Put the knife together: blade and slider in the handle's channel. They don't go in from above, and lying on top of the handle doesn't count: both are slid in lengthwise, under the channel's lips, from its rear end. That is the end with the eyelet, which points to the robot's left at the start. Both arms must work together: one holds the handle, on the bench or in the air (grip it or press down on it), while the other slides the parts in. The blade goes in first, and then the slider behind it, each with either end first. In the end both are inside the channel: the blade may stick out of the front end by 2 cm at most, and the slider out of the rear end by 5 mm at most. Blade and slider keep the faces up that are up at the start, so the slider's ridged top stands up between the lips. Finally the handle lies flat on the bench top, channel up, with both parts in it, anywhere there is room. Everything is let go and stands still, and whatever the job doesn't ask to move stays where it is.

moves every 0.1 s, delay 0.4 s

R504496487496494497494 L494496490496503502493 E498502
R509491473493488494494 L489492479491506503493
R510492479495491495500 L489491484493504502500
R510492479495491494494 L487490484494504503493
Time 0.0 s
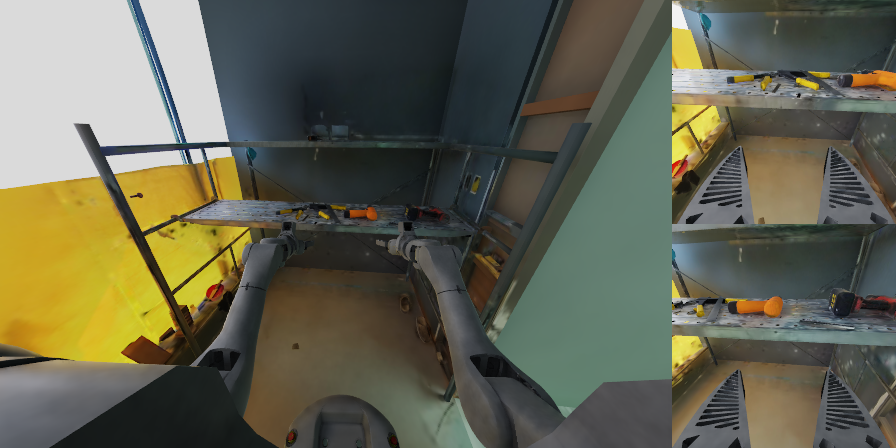C525 R563612441498542591600502501119e557595284 L457615443505546589600498495119e439594287 E500524

R507491471492487494493 L488490477492506503493
R510491479494491495500 L488491483494504503500
R512490479495491494494 L488490484494504503493
R508490472493487494494 L488490478491506503492
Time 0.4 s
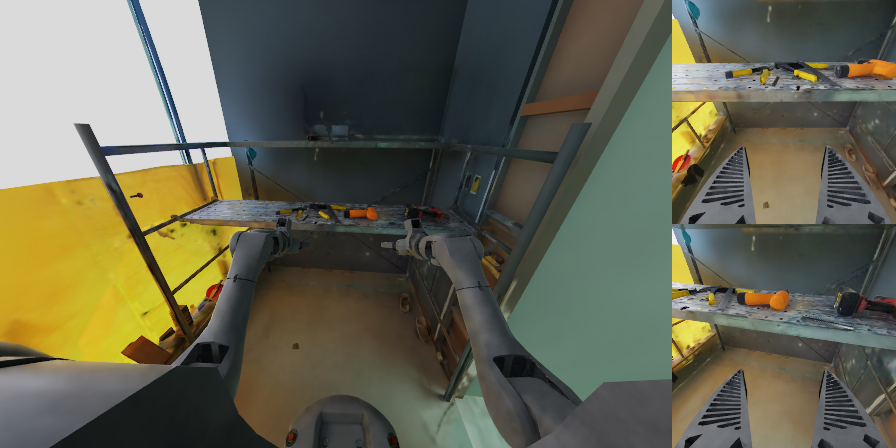C525 R565611433490549586599497513111e565595284 L454614437509554583599500489110e434592289 E500524

R511491480495491494500 L481491483492502505500e429449505
R512491479495491494494 L476490477489503506493e427434506
R508490470492487494493 L469488468487505507493e427422504
R512491479494492494500 L468488473489503506500e441431502
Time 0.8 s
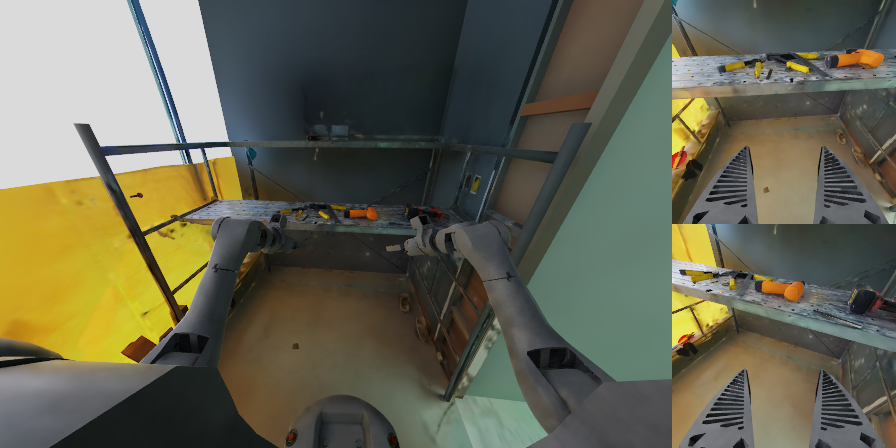C525 R568607421479560578595492531099e583591285 L453610429515561577598501480096e421585291 E500524

R517490480495492493494 L462485470488504506493e448427500
R518489473493489492494 L461482470488504507493e456425499
R515489481495492494500 L465482485494501506500e473446498
R514488481495491494494 L472481489496502505492
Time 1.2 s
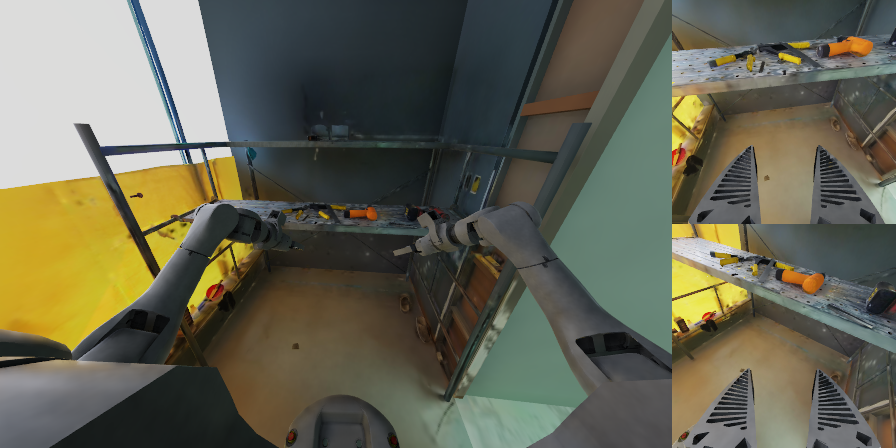C525 R569604411473567569589490545091e600582285 L452610423517570570596503473089e404569293 E500524

R510490472493487494493 L482486481492505503492
R514488482496492495500 L484488486494503503500e488456498
R514487481496492495494 L479481489496502503493
R510489471492487494494 L483481483493505503493
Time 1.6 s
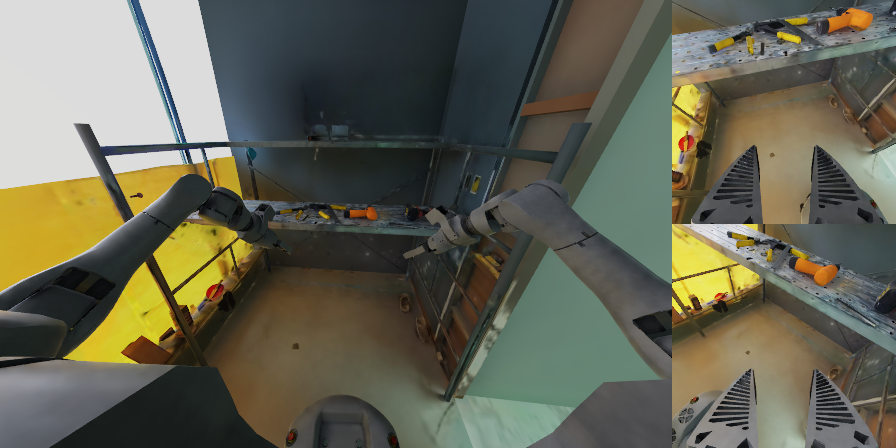C525 R573602401469576558580488558082e614570284 L443606413516579559594505467078e391547293 E500524

R512487481495491495500e517467496 L486485487495504503500e495457498
R517481486497492494494 L482475491497503503493
R513486474494488494493 L485479483494505503492
R512484484497492495500 L486478490496503502500
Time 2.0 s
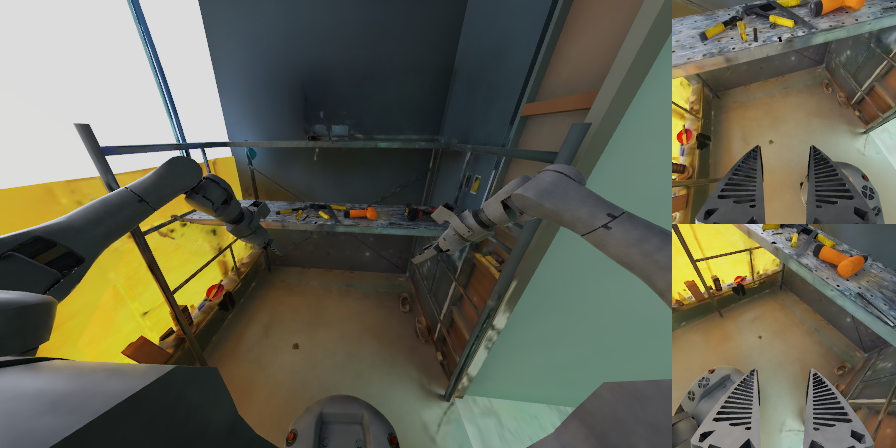C525 R575601389466583543569490572070e623558282 L438606403517587546591504458066e388532293 E500524

R513484484497492495494 L485470495498503502493
R512488473493488493494 L485480484493505503493
R510486483496491495500 L489475493497503502500
R509484486497492496493e507470496 L490467500500503502493
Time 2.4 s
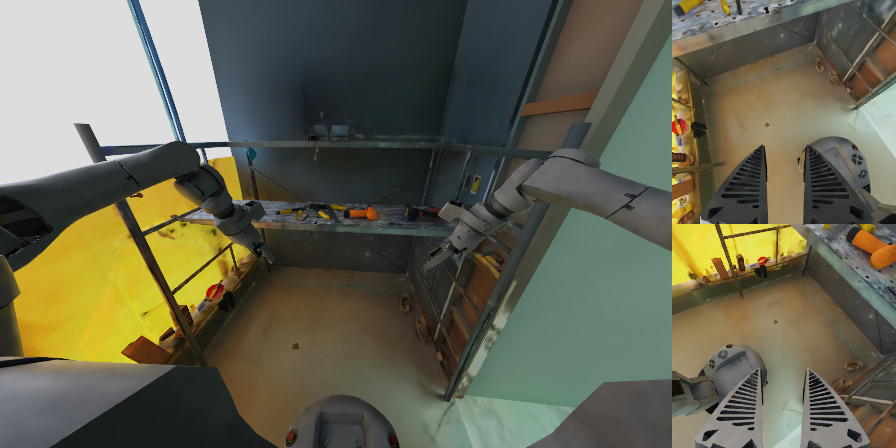C525 R580595381467588534559491580063e628547281 L433601397516591537588504453058e388515293 E500524

R510489480495491495493e509460492 L490482488496505503493
R511475485498490496500e508454492 L491479491496505502500
R507471496501493497500e505465494 L496482499
R505471497502494498494e503467494 L497487498499502501492
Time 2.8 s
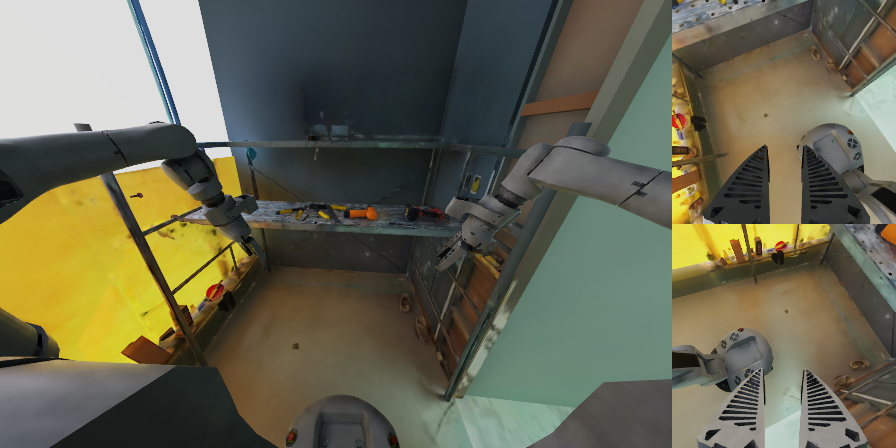C525 R583596370470593520547496588053e630539280 L428600389514595526585502448047e389503292 E500524

R504472499502495498494 L495493493497502502492e507483500
R503476501502495499500 L495491495498502502500e507482500
R501481501501496499500 L498487501500502501500
R500485500501497499500 L499490501
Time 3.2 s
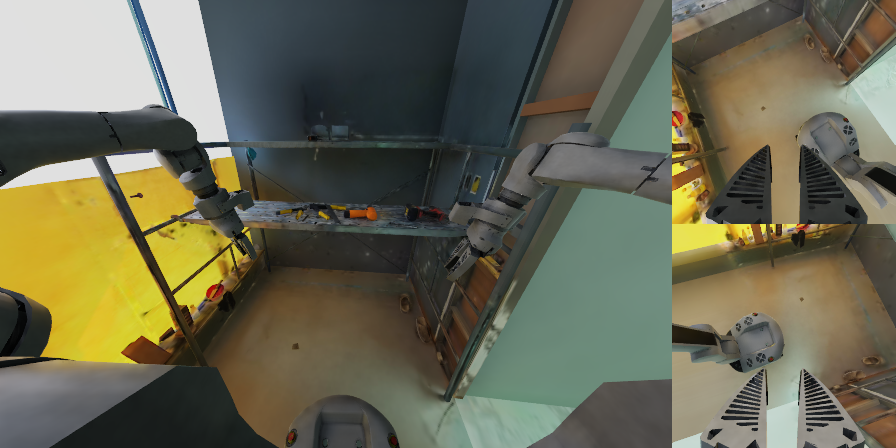C525 R586595363473596510538501592047e632529278 L426595386514597521583501444041e391496292 E500524

R500488499501497499500 L498495498499501500500
R500492495499497499500 L497497496498501501500e507486500
R500492495499497499500 L497496497498502501500e509483501
R500491498500497499500 L500489504
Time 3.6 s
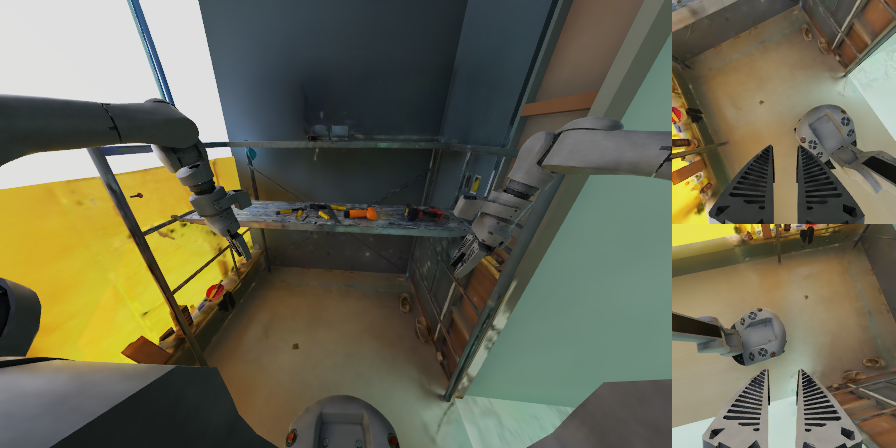C525 R588590361475597509533500595042e632520276 L424593383512598517581500442035e394490292 E500524

R499494499 L500492504
R499496500 L500497502e503495500
R498499499 Le503495500
R498500498 L501496504
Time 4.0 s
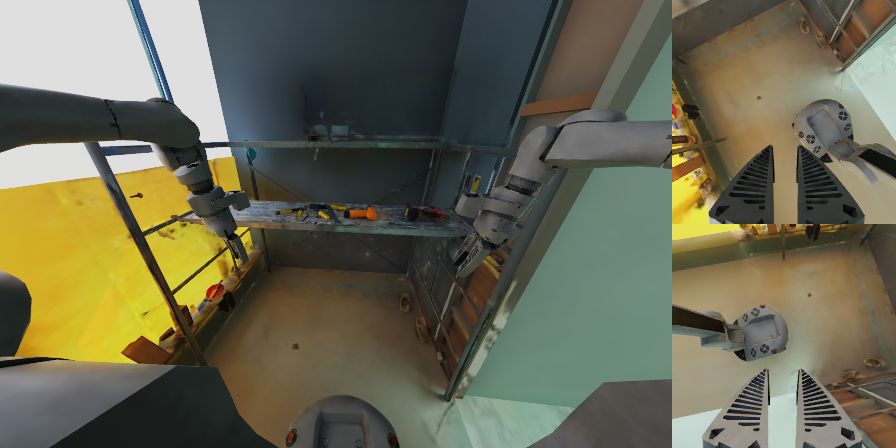C525 R589589358477597506530501596042e632517276 L422594380511598513580499441035e395487293 E500524

R498500498 L501497503
L501499502
B505499500
B510499501
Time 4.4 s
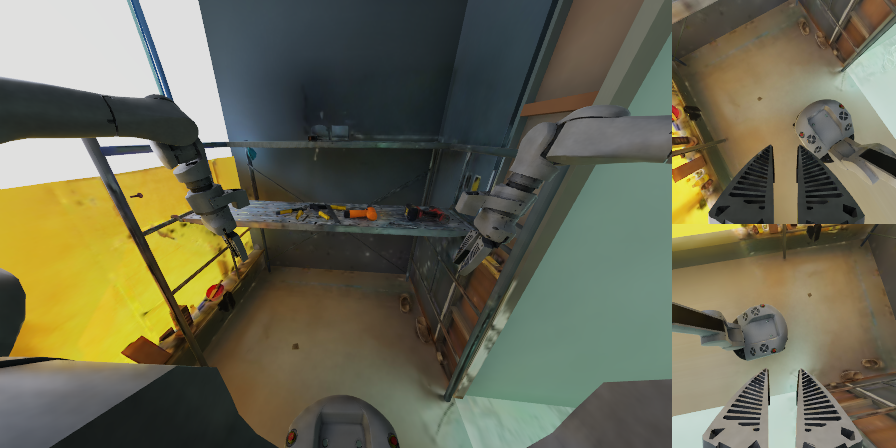C525 R589588359477597506529501596042e632515276 L422593380511598514580499440035e396485292 E500524

B515498500
B519497500
B521497500
B522496500
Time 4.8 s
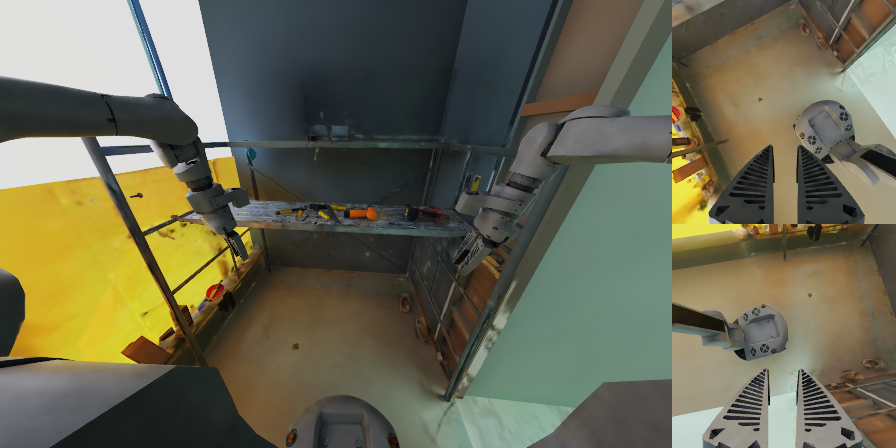C525 R589588358477597506529501596042e632515276 L422592381511598514580499440035e396485292 E500524

B522496500
B522495500
B522495500
B522495499
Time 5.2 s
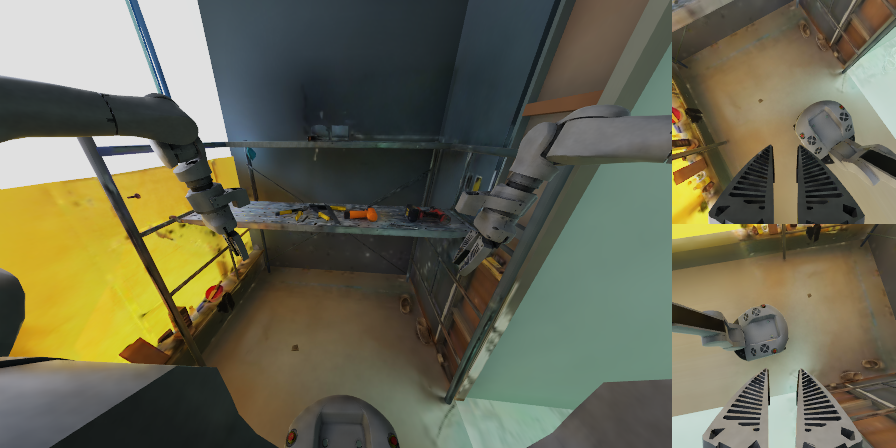C525 R587586358477597506529501596042e630513276 L421591381512598515580499440035e395484292 E500524

B522495499
B522495500
B522495500
B522495500
